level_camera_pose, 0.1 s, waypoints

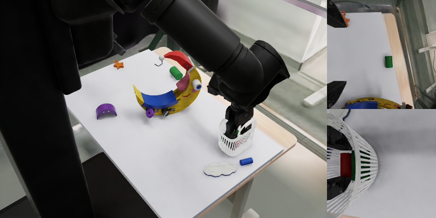R 261 876 780, 8 99 -10, 78 0 62, 56. L -158 720 1125, 53 82 23, 39 1 -92, 105. Camera 898, 0 68 73, 100 0 0
R565719445508599490578500562056 L460680531553582523539501408105

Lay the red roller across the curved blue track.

R565719445507599491579500562009 L460680531553582522539500408106
